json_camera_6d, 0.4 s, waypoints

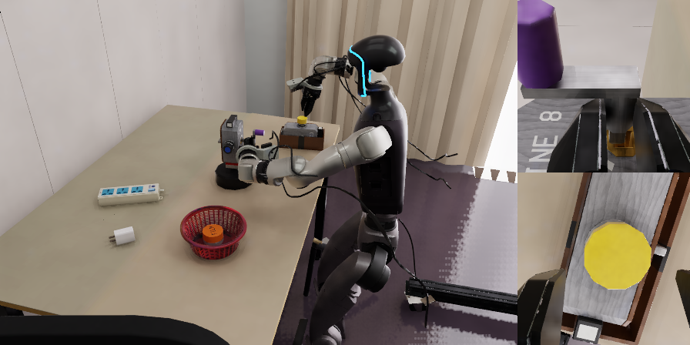R 168 -225 1582, -25 84 47, -8 -51 86, 53. L -31 -96 1355, -2 -51 86, 1 86 51, 14. Camera 756, 0 -86 -51
{"right": {"position": [0.168, -0.225, 1.582], "rotation": [-0.964, -0.176, -0.199, -0.085, -0.506, 0.858], "gripper": 0.053}, "left": {"position": [-0.031, -0.096, 1.355], "rotation": [1.000, -0.017, 0.012, 0.009, 0.857, 0.515], "gripper": 0.014}}

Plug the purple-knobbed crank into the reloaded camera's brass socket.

{"right": {"position": [0.168, -0.225, 1.582], "rotation": [-0.964, -0.177, -0.198, -0.083, -0.506, 0.858], "gripper": 0.054}, "left": {"position": [-0.032, -0.093, 1.356], "rotation": [1.000, -0.021, 0.021, 0.008, 0.863, 0.506], "gripper": 0.000}}
